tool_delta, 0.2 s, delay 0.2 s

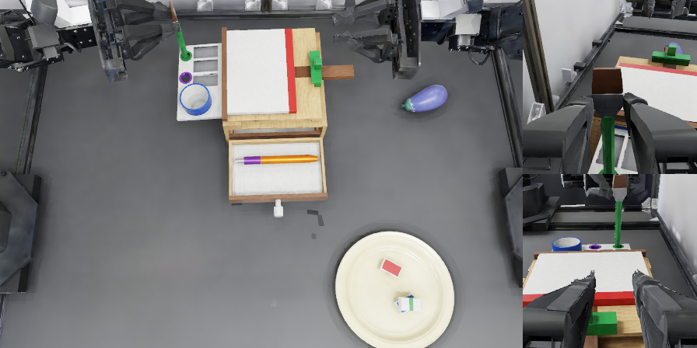R 107 504 377, -100 -1 4, 4 1 100, 26. L -139 500 388, 95 10 29, 29 0 -96, 21. Camera 679, -1 95 30, 100 1 0

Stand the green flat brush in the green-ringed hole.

R500500500500500500501 L464501503500500499489
